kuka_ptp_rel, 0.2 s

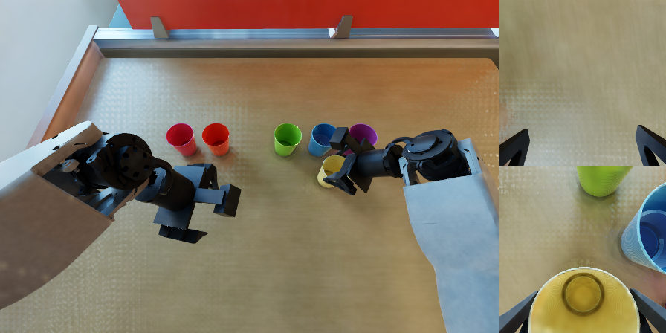R joints -9 -8 7 88 49 -34 76, 592 -137 73, 25 43 -87, 87 -50 1, 74. L joints 27 51 -48 -107 -13 30 75, 462 160 149, -6 -33 -94, -99 17 1, 89. Torso joints -220. Base. Camera 386 68 549, 39 2 -92, 4 -100 -1

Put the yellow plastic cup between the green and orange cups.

R: PTP_REL {A1 -0.08, A2 -0.02, A3 0.00, A4 0.18, A5 0.00, A6 -0.47, A7 0.54}
R: GRIP(63.8)
L: GRIP(90.0)
